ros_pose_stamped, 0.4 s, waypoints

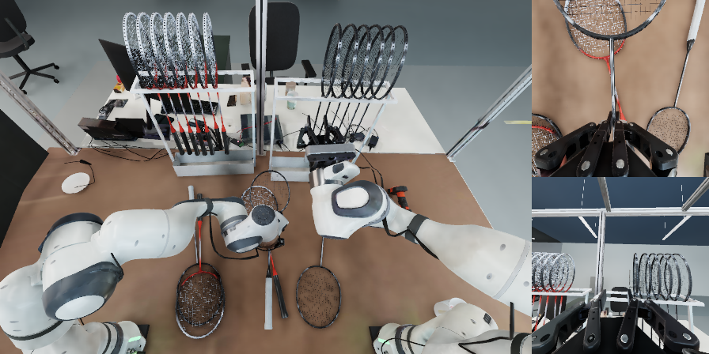R 559 -158 646, 97 4 24, 3 -100 6, 47. L 332 -30 146, 6 -9 -99, -2 -100 9, 8. Camera 6 8 1116, 58 -2 -81, 1 -100 3
right_pose: {position: {x: 0.5592, y: -0.1579, z: 0.6457}, orientation: {x: 0.615, y: 0.031, z: 0.788, w: 0.006}}
right_gripper: {position: 0.0468}
left_pose: {position: {x: 0.3323, y: -0.0305, z: 0.1464}, orientation: {x: 0.998, y: -0.007, z: 0.029, w: 0.046}}
left_gripper: {position: 0.0082}

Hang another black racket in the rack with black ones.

right_pose: {position: {x: 0.4684, y: -0.1500, z: 0.6592}, orientation: {x: 0.549, y: 0.049, z: 0.834, w: 0.010}}
right_gripper: {position: 0.0459}
left_pose: {position: {x: 0.3551, y: 0.0212, z: 0.3175}, orientation: {x: 0.951, y: -0.257, z: 0.095, w: 0.143}}
left_gripper: {position: 0.0000}
